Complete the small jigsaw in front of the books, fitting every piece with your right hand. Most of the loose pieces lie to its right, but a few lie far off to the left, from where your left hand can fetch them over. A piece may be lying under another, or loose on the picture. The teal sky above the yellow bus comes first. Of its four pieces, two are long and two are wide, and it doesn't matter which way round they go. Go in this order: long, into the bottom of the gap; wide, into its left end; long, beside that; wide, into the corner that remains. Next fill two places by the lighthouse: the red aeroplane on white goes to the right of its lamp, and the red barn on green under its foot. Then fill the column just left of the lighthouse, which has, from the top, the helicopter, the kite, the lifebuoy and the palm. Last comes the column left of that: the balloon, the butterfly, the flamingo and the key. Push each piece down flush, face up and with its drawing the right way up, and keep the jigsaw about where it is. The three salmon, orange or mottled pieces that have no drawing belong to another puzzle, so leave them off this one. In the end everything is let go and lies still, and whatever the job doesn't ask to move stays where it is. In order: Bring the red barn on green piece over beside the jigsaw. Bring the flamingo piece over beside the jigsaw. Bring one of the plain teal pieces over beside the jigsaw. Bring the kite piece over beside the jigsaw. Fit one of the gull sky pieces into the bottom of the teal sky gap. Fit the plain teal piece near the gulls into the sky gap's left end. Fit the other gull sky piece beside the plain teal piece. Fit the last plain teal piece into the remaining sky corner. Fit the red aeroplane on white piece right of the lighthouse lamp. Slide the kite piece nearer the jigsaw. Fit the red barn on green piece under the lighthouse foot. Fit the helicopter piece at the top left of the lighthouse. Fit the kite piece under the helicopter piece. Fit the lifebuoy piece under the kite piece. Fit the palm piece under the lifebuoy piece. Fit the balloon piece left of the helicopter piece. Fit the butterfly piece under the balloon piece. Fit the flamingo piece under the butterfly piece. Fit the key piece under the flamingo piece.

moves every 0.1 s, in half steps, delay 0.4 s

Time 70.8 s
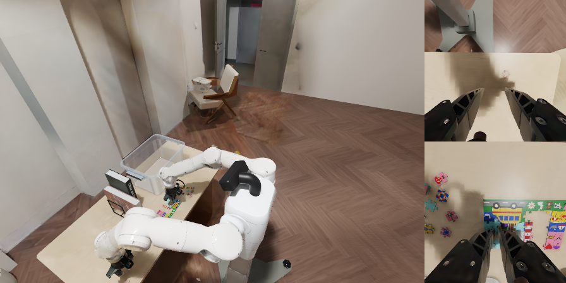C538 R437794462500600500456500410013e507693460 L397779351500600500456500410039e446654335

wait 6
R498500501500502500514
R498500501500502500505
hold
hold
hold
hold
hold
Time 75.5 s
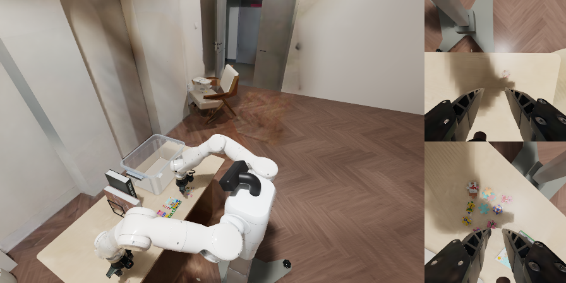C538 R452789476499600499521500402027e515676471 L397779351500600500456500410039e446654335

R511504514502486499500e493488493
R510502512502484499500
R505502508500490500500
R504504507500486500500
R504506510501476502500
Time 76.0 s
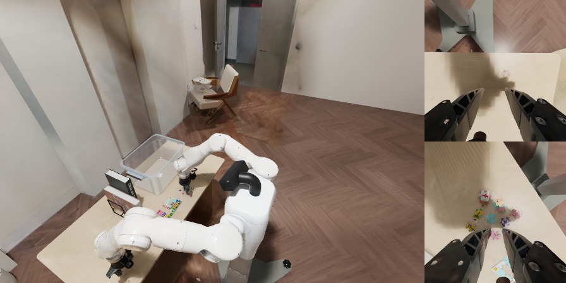C538 R457791480500600500539500408027e515674471 L397779351500600500456500410039e446654335

R505506508500478500500
R505502504500490500500
hold
hold
R497496502
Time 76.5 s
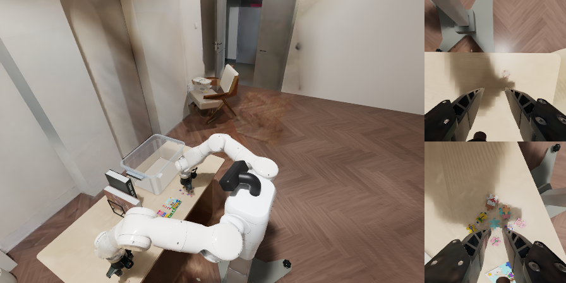C538 R458792482500600499554500416027e514673470 L397779351500600500456500410039e446654335

R497496502
hold
hold
hold
hold
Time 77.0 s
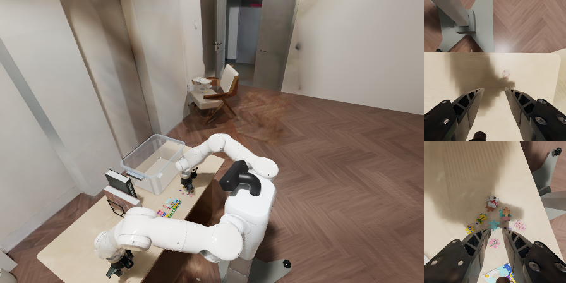C538 R459793482500600499556500417027e514673470 L397779351500600500456500410039e446654335

R500504500
R501510502
R501512502
R502514499
R499508498
R501506497
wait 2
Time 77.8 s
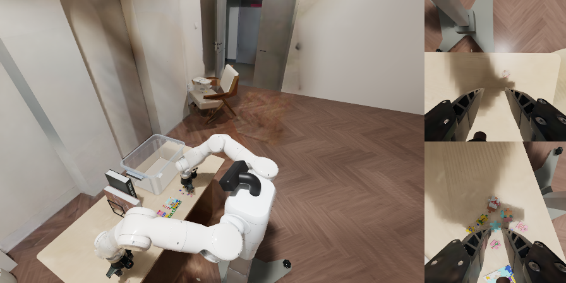C538 R458793482499600500556500417027e514674470 L397779351500600500456500410039e446654335

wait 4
R499502498501500497487
R499502498501500497487
R503502498500500500493
R504500500
R504500500
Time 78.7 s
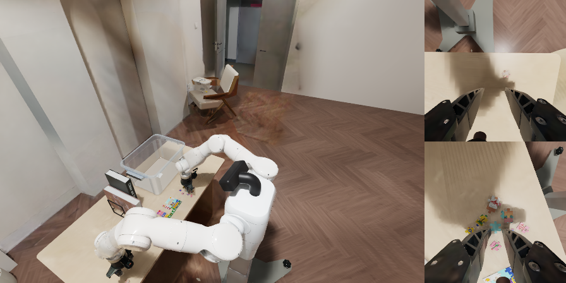C538 R458794483500600500556500417025e514674470 L397779351500600500456500410039e446654335

hold
R503500501499500498506
hold
hold
hold
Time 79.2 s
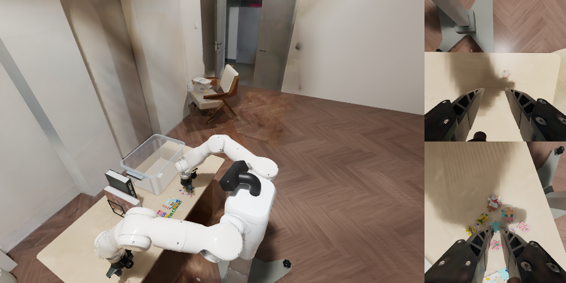C538 R458794482499600500556501417019e514675470 L397779351500600500456500410039e446654335

hold
R501492502
R500482500
R481472486500488500500
R465468475501476502500
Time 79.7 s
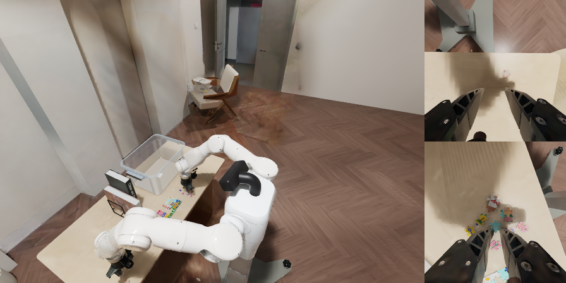C538 R458794482500600500556500417019e514674469 L397779351500600500456500410039e446654335

R448472459501472502500
R443476455501476502500
R449482461499482503500
R452492457499482503500
R444496453501480502500
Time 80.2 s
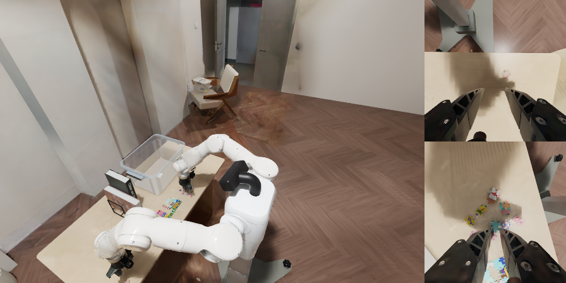C538 R455790478501600500565499424018e512672467 L397779351500600500456500410039e446654335

R442498446498480501500
R446502452498480501500
R450508458499482503500
R459510465501484502500
R470506474500488500500
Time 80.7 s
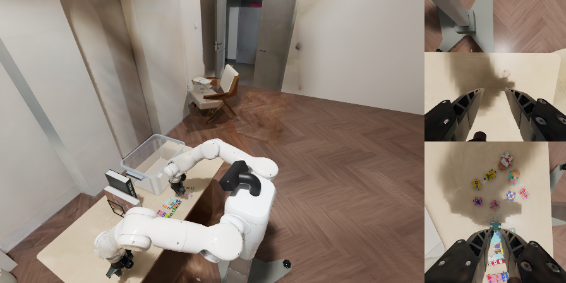C538 R443788468501600500578500437018e504675458 L397779351500600500456500410039e446654335

R476506480499488503500
R479508485500488504500
R483508487501490502500
R485504488501492502500
R486504490501492502500
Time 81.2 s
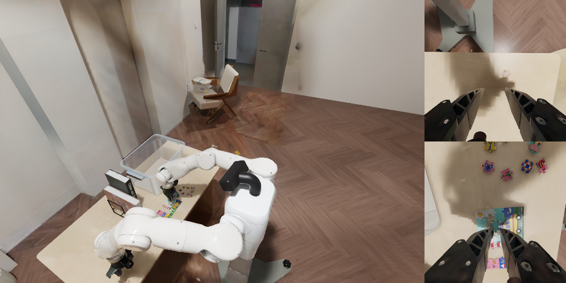C538 R433790458500600500586500449018e499684448 L397779351500600500456500410039e446654335

R487504491499492503500
R490502492
R494504499
R496506500
R499504498
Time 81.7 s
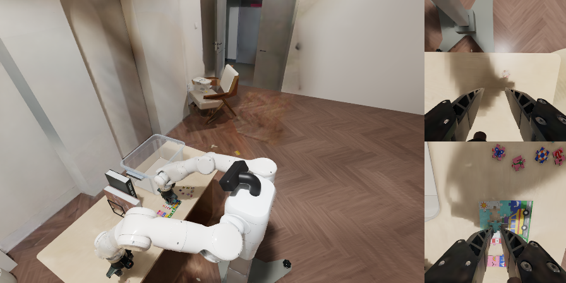C538 R430792456499600501590501455018e498688445 L397779351500600500456500410039e446654335

hold
R496498498
R494496499
R494496499
hold
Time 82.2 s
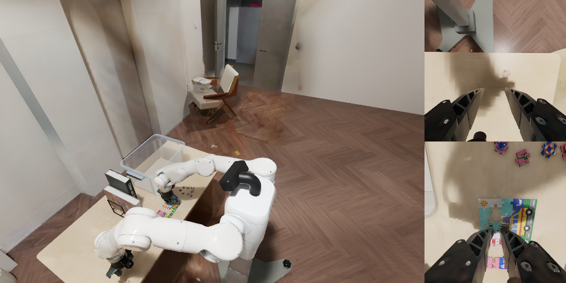C538 R430794455499600500590501457018e498690444 L397779351500600500456500410039e446654335

hold
hold
R500500500
hold
hold
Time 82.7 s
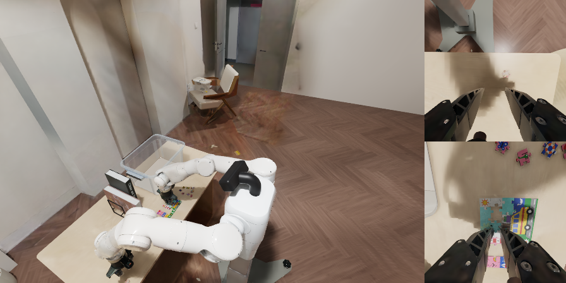C538 R429793455498600500590502457018e498690444 L397779351500600500456500410039e446654335

hold
hold
hold
hold
hold
R500500500500498500514
R500500500500498500505
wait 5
R502496506
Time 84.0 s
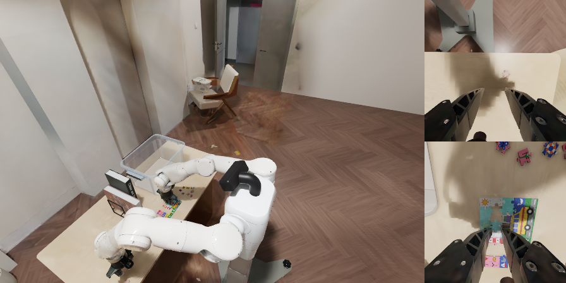C538 R429793455498600500591502458024e498690444 L397779351500600500456500410039e446654335

R502494511
R500494512
R500498504502500499476
R499498503501500502476
R500500500500500500489
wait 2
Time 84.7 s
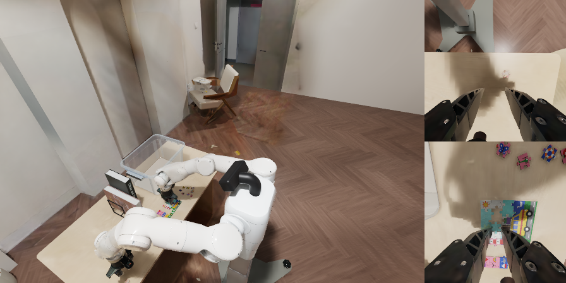C538 R430793456498600500591501458024e498690444 L397779351500600500456500410039e446654335

hold
R503506498
R503510498
R503508498
hold
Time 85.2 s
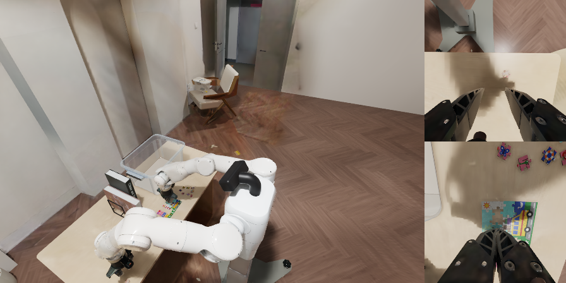C538 R429793457498600500591502458000e498690444 L397779351500600500456500410039e446654335

hold
hold
hold
hold
hold
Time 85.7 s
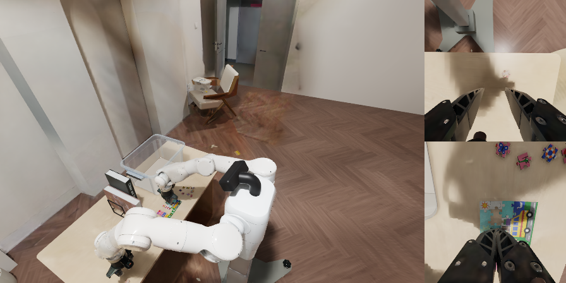C538 R430794456499600500591501458000e498690444 L397779351500600500456500410039e446654335

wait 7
R500502500
R502502499
hold
hold
R500494500
R497484502
R495486496
R492492491
R493498485
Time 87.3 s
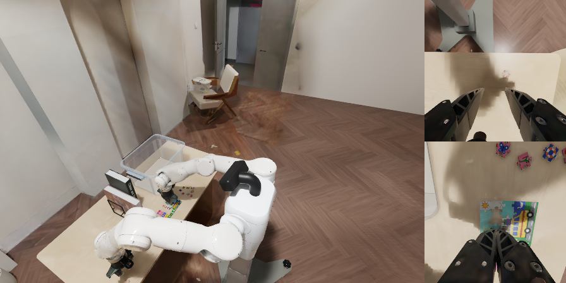C538 R430794456498600501591502458000e498690444 L397779351500600500456500410039e446654335

R496500486
R497500492
R498498497
hold
R499496498
